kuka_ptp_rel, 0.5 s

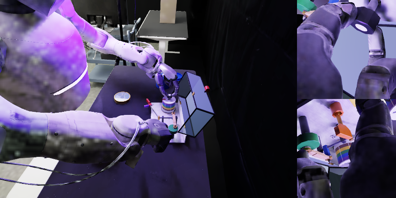R joints 104 -50 -39 90 -86 -8 8, 479 -149 124, -2 28 -96, -93 -36 -9, 78, tips -59 -48 196, -59 -143 202, -27 -77 97, -7 -80 92, 12 -87 82. L joints 36 -40 51 86 -109 15 -11, 525 155 101, 10 -53 -84, 97 23 -2, 20, tips -45 77 188, -45 113 194, -27 81 97, -7 82 90, 12 88 79. Camera 516 -567 653, -10 77 -63, 99 13 0

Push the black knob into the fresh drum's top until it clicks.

R: GRIP(79.7)
L: PTP_REL {A1 -0.03, A2 0.07, A3 0.02, A4 0.06, A5 -0.07, A6 -0.02, A7 -0.09}
L: GRIP(3.7)
